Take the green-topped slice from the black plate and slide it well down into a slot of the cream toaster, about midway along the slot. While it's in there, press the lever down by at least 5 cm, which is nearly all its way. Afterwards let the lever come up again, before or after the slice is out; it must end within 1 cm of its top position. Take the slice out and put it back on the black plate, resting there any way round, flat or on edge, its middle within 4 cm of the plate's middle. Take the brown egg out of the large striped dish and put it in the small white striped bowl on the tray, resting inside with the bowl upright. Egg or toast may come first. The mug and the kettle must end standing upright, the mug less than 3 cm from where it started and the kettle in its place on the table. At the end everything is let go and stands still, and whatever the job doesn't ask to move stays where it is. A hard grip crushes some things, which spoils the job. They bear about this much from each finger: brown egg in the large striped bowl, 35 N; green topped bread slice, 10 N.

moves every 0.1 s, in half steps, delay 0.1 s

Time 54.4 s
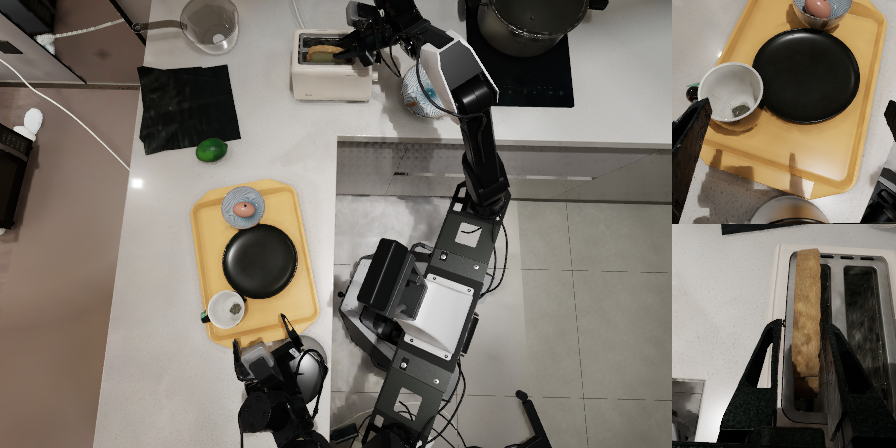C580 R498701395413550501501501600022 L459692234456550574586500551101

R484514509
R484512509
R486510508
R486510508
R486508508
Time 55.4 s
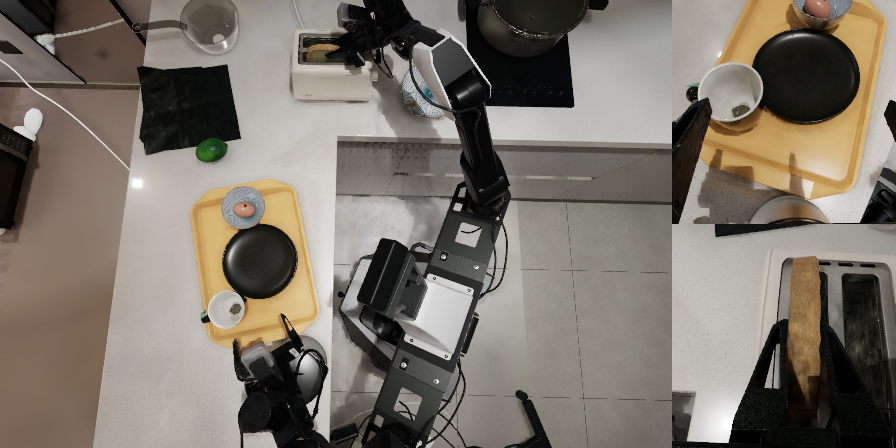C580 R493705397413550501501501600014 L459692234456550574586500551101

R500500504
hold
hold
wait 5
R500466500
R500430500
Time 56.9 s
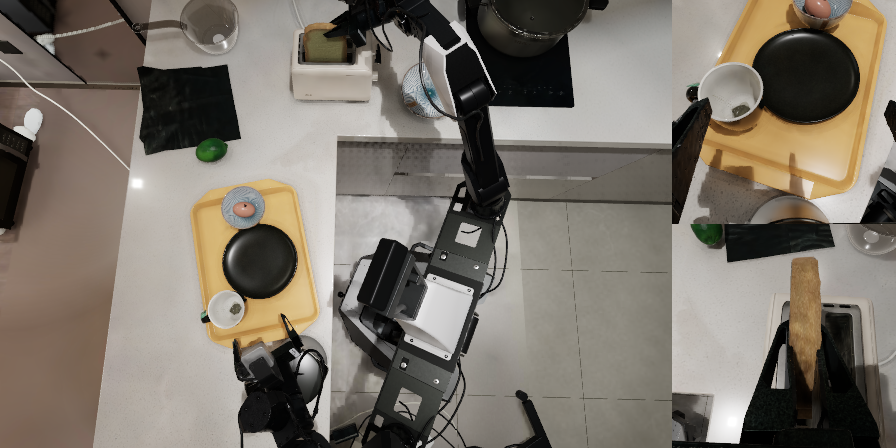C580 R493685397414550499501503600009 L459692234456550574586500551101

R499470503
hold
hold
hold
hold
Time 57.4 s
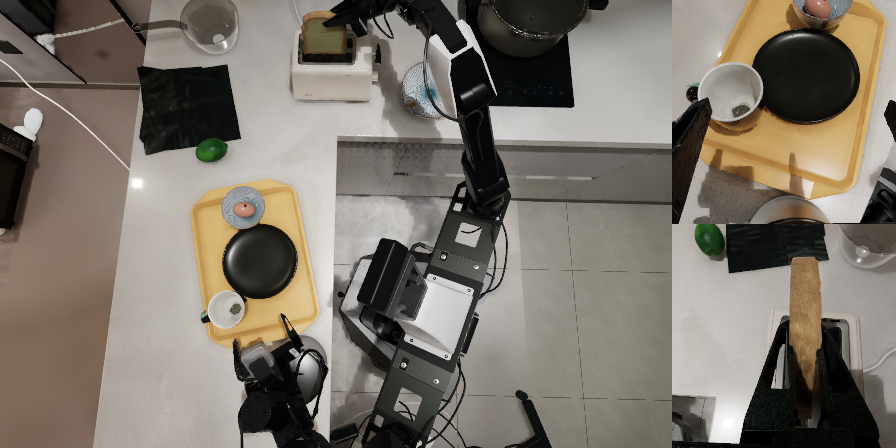C580 R493678397413549500500500600009 L459692234456550574586500551101

hold
R493498470496502500500
R489496441488504499500
R483492418487504499500
R486484439495500502500
R487486436493500503500
R484492430487504501500
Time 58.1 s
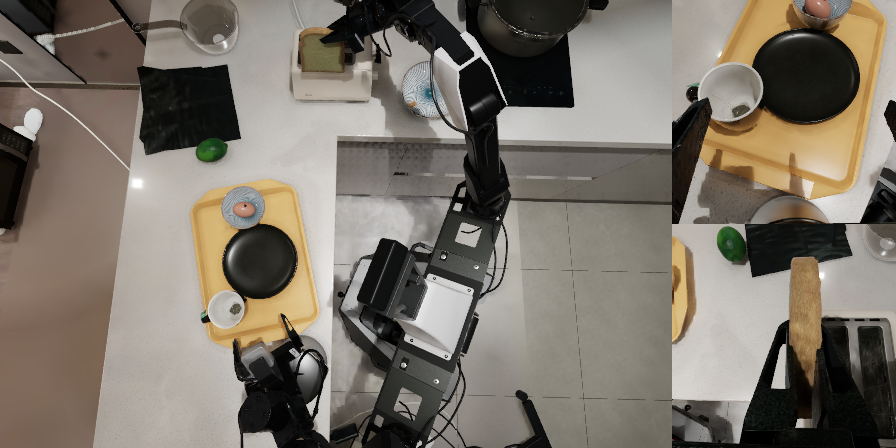C580 R491679386414550499505509599009 L459692234456550574586500551101

R480498417484502498500
R486490440492500501500
R485494441490500502500
R481504434485504500500
R476510417480504500500
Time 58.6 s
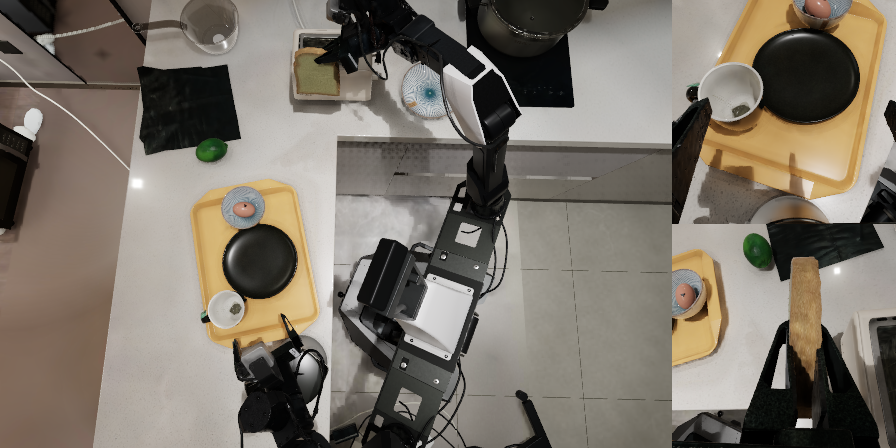C580 R488680373414551497510521597009 L459692234456550574586500551101

R485500441490500502500
R483504442488500503500
R477514438483504501500
R473522420478502499500
R482512445487500499500
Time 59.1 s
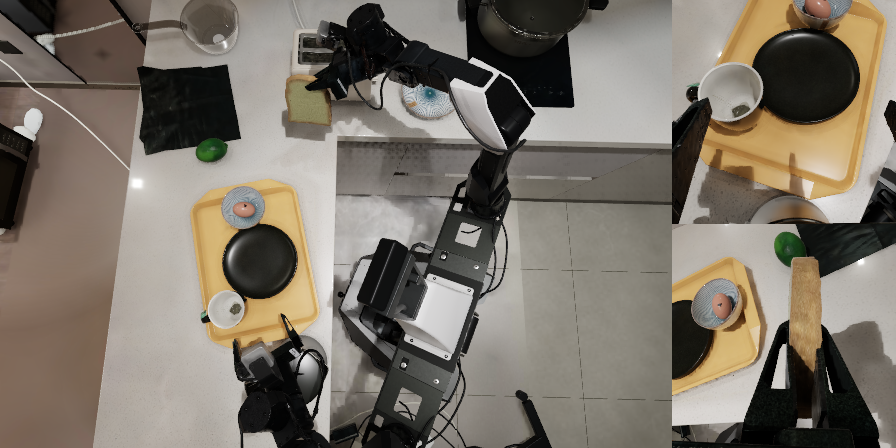C580 R483683359414551494514534593009 L459692234456550574586500551101

R483512446486502502500
R476516441481506502500
R472526423478504499500
R483516446485500500500
R483516446485500500500
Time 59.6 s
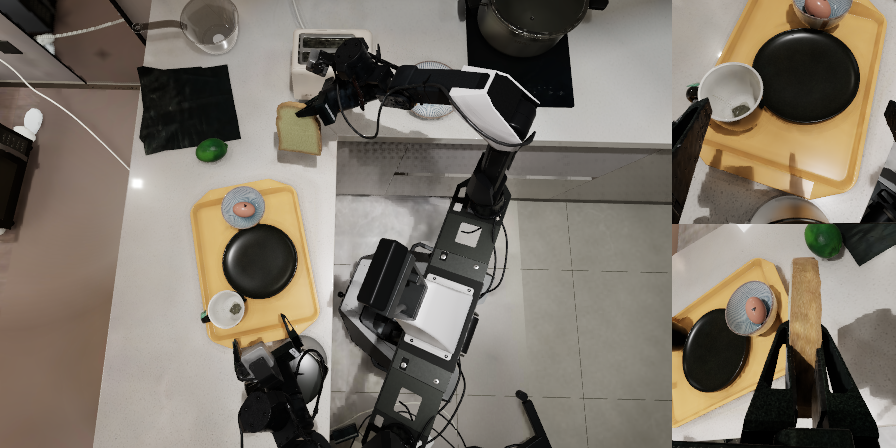C580 R478688346414550491518547586009 L459692234456550574586500551101

R476520441480506500500
R472526423478504501500
R483520446485500500500
R483524446484500498500
R476524441480506500500
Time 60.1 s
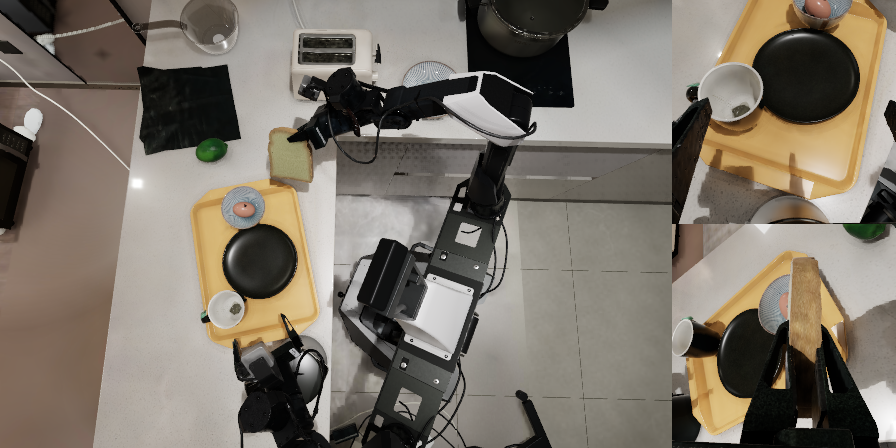C580 R473692334413548488522559578009 L459692234456550574586500551101

R472528423478504499500
R483524446486500498500
R481522447484500498500
R477524443479506498500
R473528425478504499500
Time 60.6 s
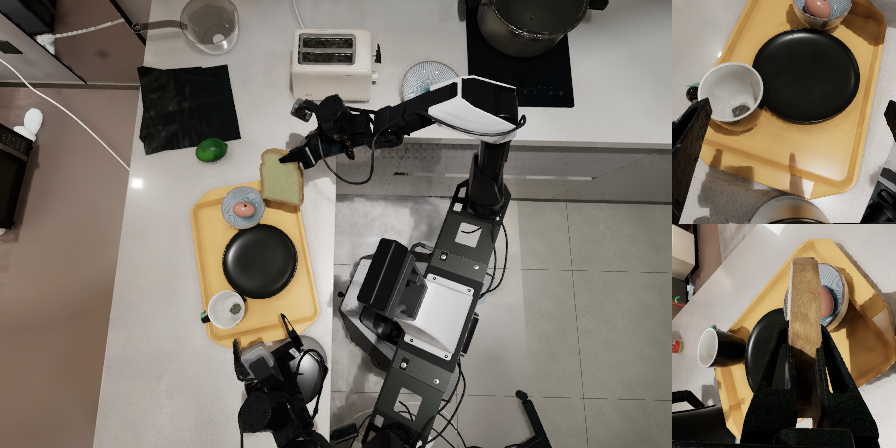C580 R468696322413546485526570566009 L459692234456550574586500551101

R483528446486502498500
R483528446486502498500
R478528440479506498500
R473528425476504500500
R483526446486500498500
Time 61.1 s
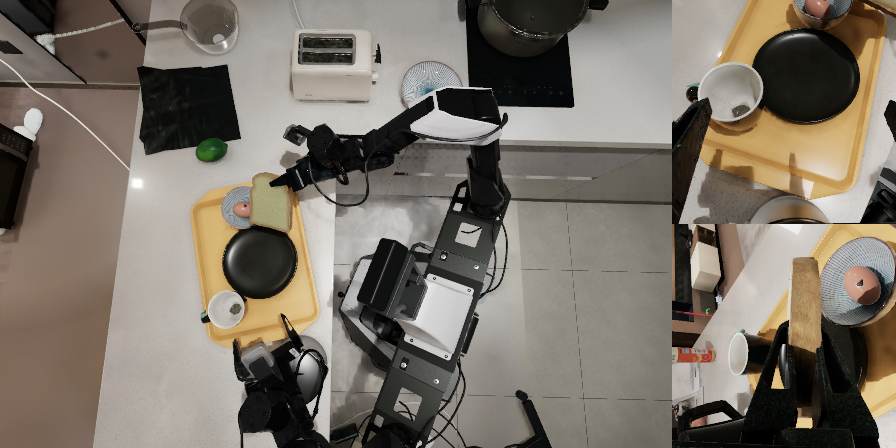C580 R462701309412543483529580552009 L459692234456550574586500551101

R483528446486502498500
R478526440482506499500
R473526425478506501500
R482526445486502498500
R481530447486502498500
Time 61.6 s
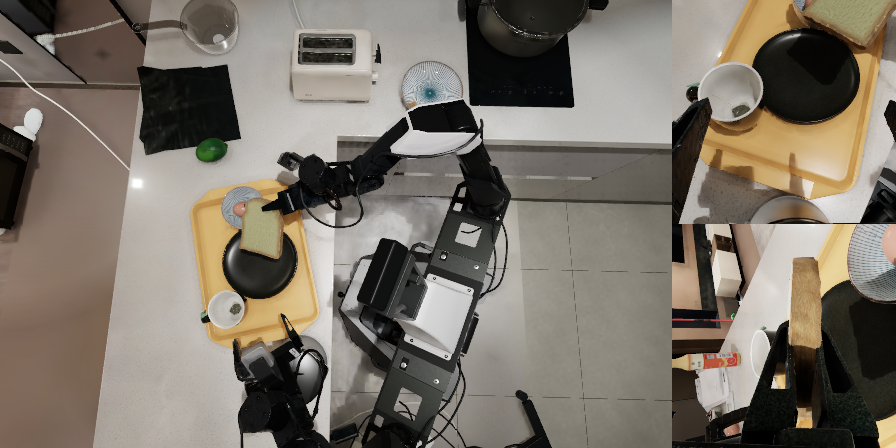C580 R458707296411542480532586539009 L459692234456550574586500551101

R476534445482506499500
R472536432478504501500
R484536450488500497500
R484548465493500499500
R481556471491504500500
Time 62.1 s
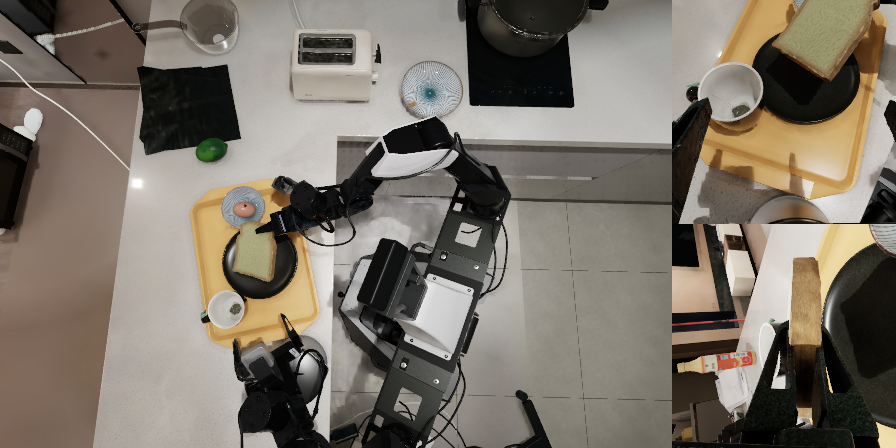C580 R453715286411540477534590527009 L459692234456550574586500551101

R478562470491504500500
R488558473
R492548482
R491538491
R490534493
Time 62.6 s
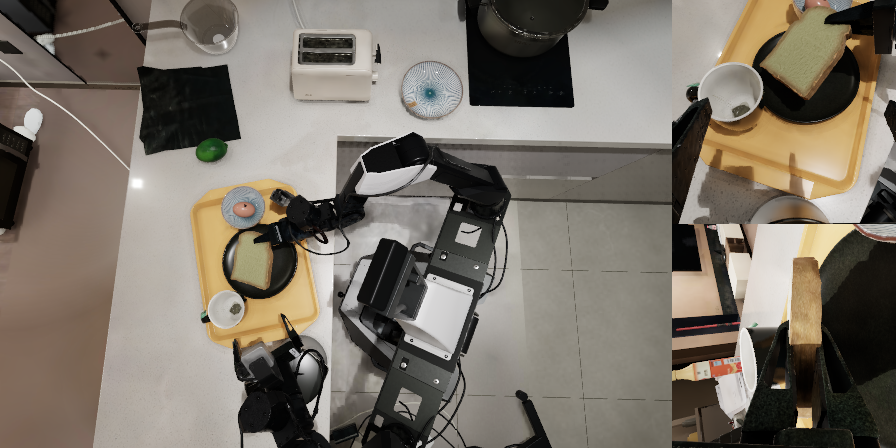C580 R449726281411540477535591523009 L459692234456550574586500551101

R493530494
R495528494
R495520498
R495516498
R495514498
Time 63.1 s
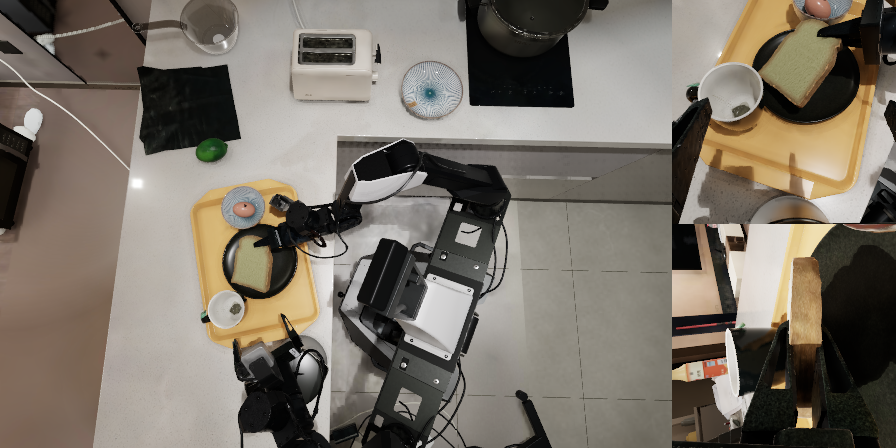C580 R448732280411539477534591523009 L459692234456550574586500551101

R495514498
R496516500
R497512499
R498508501
R499504498
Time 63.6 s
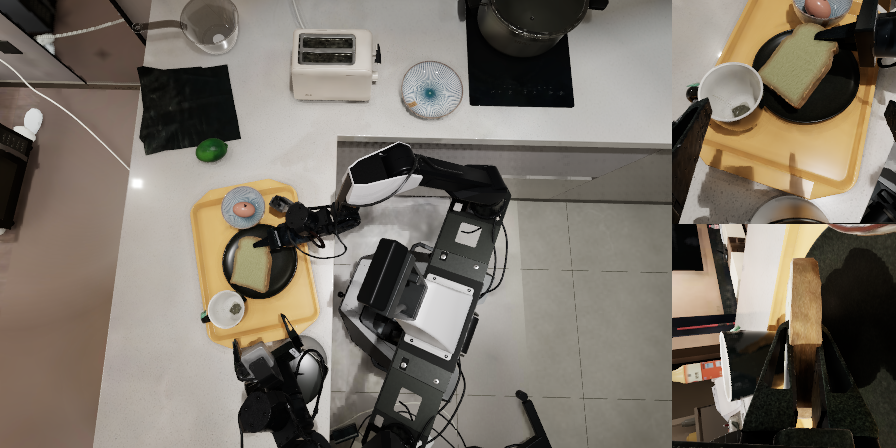C580 R447734280411538477534591523009 L459692234456550574586500551101

hold
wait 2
R499502498500500500540
R500502500500500500540
R500500500500500500540
R500498500500500500521
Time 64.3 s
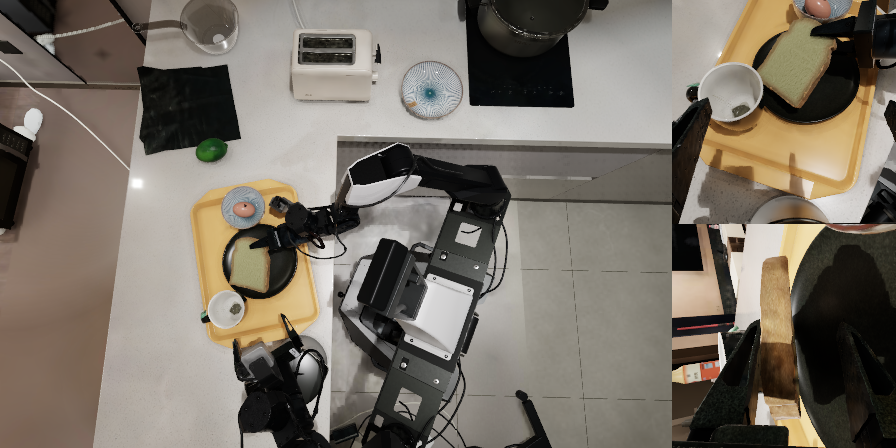C580 R447735280411539477534591523046 L459692234456550574586500551101

R500496500498500501509
hold
hold
hold
hold
R527498507
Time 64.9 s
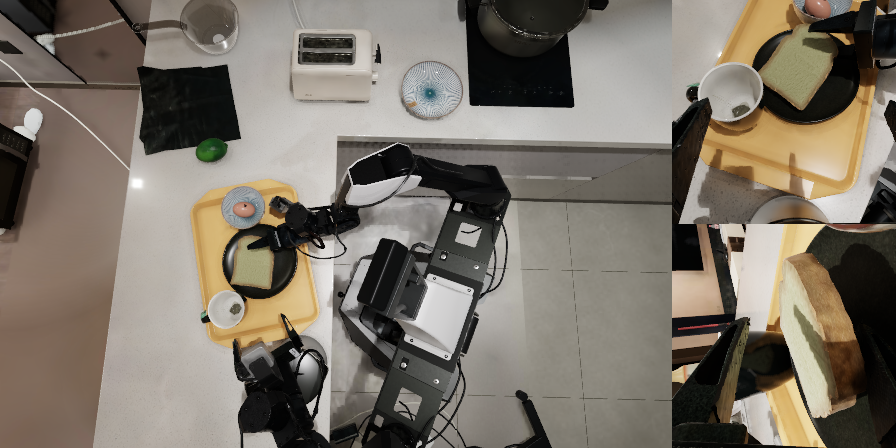C580 R447735279411539477534591522061 L459692234456550574586500551101

R554498513
R570494519
R571488521
R563470518
R555458515
